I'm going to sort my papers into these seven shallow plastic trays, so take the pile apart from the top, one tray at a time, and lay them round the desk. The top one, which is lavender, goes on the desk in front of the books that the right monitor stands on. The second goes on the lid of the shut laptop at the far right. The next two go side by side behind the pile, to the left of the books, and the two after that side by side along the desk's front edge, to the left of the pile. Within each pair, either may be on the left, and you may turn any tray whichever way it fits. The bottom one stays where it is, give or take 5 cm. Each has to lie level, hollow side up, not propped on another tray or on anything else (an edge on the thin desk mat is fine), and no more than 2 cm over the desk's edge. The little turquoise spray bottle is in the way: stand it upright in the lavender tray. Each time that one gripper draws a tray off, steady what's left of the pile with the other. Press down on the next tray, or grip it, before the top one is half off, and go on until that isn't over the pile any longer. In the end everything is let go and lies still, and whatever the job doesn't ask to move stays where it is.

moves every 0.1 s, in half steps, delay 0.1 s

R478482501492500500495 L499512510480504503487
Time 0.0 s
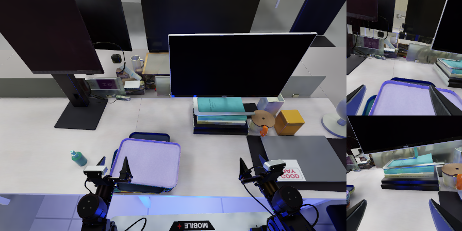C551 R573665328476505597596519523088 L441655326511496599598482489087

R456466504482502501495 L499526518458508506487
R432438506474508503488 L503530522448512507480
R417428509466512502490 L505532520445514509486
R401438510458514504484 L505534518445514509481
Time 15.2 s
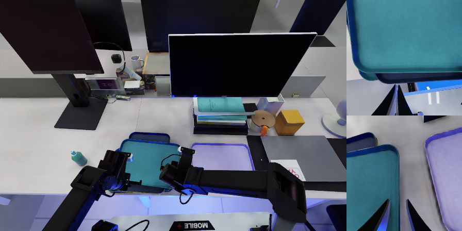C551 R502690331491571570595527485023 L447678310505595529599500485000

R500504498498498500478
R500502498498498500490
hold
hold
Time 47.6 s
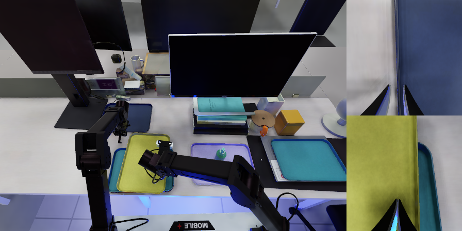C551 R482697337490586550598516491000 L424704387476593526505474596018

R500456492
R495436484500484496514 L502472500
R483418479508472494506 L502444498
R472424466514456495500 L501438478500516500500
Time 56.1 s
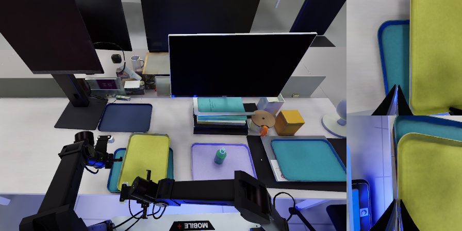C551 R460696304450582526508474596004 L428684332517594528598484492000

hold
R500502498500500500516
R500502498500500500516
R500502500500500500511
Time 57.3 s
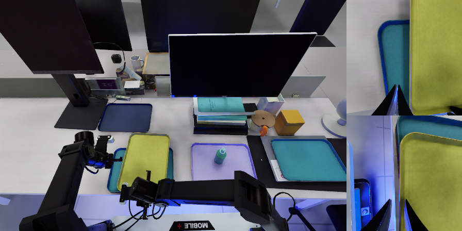C551 R460697304450583525507475597018 L428684332517594528598484492000

R498494502
R498494502
R498494502502500502482
R500496500502500500482
R500498500500500500494
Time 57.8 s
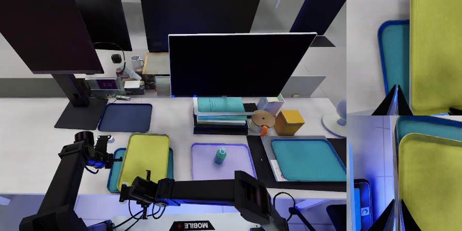C551 R460696304450583525507475596005 L428684332517594528598484492000

hold
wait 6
R500482500
R500466500
R508462504
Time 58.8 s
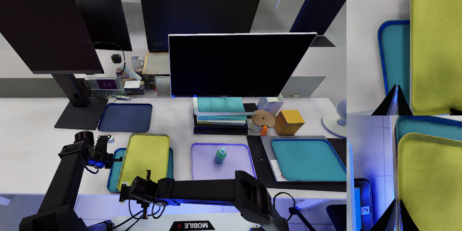C551 R460695303451584524507476597004 L428684332517594528598484492000

R513462511
R527474520506502504498
R541488524506502502498
R525494521 L500526500
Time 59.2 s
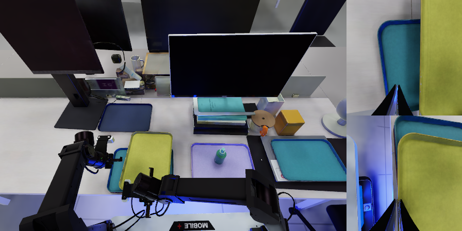C551 R467691305452584524507477597004 L428684332517594528598484492000

R501490514504500506498 L500552500
R490488507506500506498 L498568502
R492490508506500506498 L498570506
R493490510506500504498 L498550506
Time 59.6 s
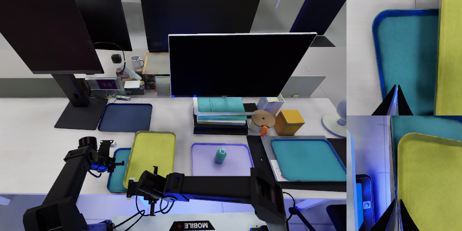C551 R468691305452584523507477597004 L428695331518595527598484493000

R493490510506500504498 L498532506
R494490508 L498522506
R496492508 L500522502
R498496504 L500522502
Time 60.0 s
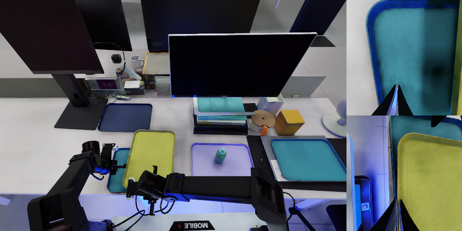C551 R467690306450583525507475597004 L428701331517594528598484492000

L500522502
L500516500
L498516496
L498516492
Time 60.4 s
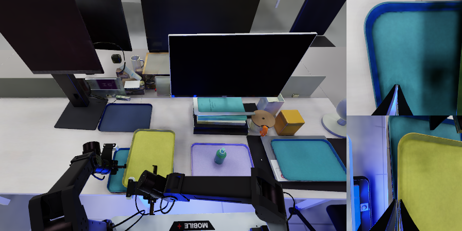C551 R467690306450583525507475596004 L429701333518593531598484492000

L498514492
L496514492494498502500
L496516492494500502500
L497516490494500502500
L497516490494498502500
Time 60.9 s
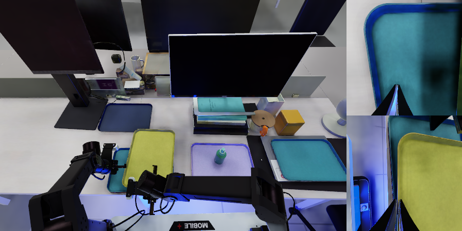C551 R467690306450583525507475596004 L429701333519593531598483492000

L497516490494498502500
L497516490494498502500
L497514490494500504500
L497516490494500504500
L497516490494500504500
R511500527 L497514490494498504500
R519500551 L497516490494498504500
R531502582 L497516490494500504500
R543506597 L497516490494500504500
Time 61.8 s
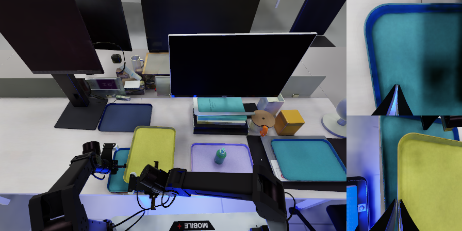C551 R469689313450582526508474596004 L429701333519593531598483492000

R545508599 L497514490494500504500
R543506599498494500497 L497514490494498502500
R539506598498492500497 L497516490494498502500
R539512596496490500497 L497516490494498504500
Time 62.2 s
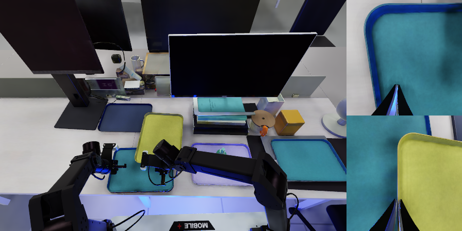C551 R478688337449581528509473596004 L429701333519593531598483492000

R541522594494492498497 L497516490494500504500
R541522594494492498497 L497516490494500504500
R539522594496492498497 L497514490494500504500
R539520590494492500497 L497514490494498502500
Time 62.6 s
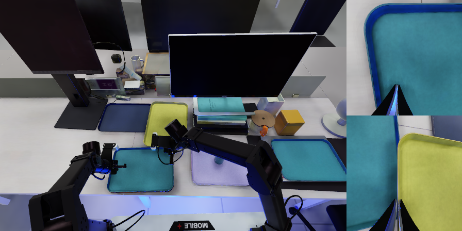C551 R487690359450582528508473596004 L429701333519593531598483492000

R532520574494492500497 L497516490494498502500
R525520555494492500497 L497516490494498504500
R509516521494492502497 L497516490494500504500
R498512496492494502497 L497516490494500504500
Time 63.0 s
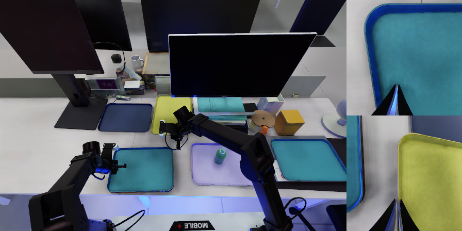C551 R494692373450582527507472596004 L429701333519593531598483492000

R491508485494494502497 L497514490494500504500
R491508487494496502497 L497516490494498504500
R493510490494496502497 L497516490494498502500
R495510490494496504497 L497516490494500504500
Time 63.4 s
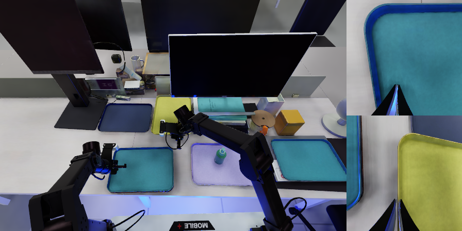C551 R493692372450583526506473596004 L429701333519593531598483492000

R496508492 L497514490494500504500
R498504496 L497514490494500504500
L497516490494498504500
L497516490494498502500
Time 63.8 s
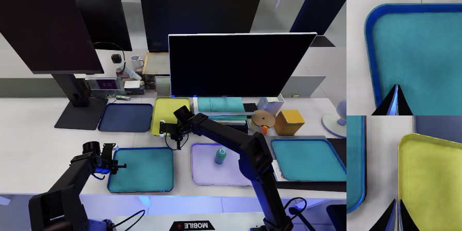C551 R492693371449582524505475597004 L429701333519593531598483492000

L497514490494500504500
L497514490494500504500
L497516490494500504500
L497516490494498502500
R500520500 L497516490494498502500
R500540500 L497514490494498504500
R500546500 L497514490494500504500
R500538502 L497516490494500504500
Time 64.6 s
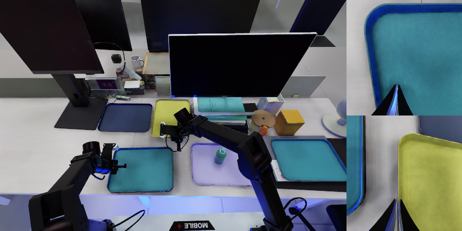C551 R493699371449583522504477597004 L429701333519593531598483492000

R498528504 L497516490494500504500
R500532500 L497516490494498504500
R500524498 L497516490494498502500
R502514496 L497516490494500504500
